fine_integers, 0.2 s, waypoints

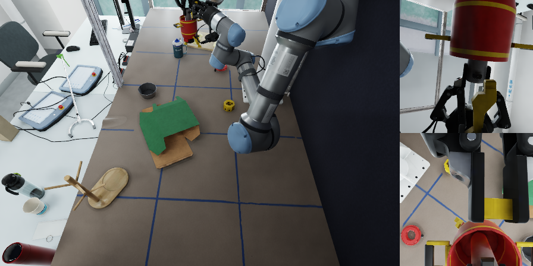R 489 1 510, -5 9 -99, 82 57 1, 33. L 443 61 575, 56 -83 4, 82 56 -10, 21. Camera 397 1103 1008, 1 -57 -82, -100 -3 1
48882,68,51006,-14114,-27103,-860,3324,44296,6074,57526,6712,14443,-8513,2092

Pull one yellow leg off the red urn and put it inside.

48907,62,51023,-14103,-27100,-850,29,44639,5557,57322,6713,14471,-8524,0
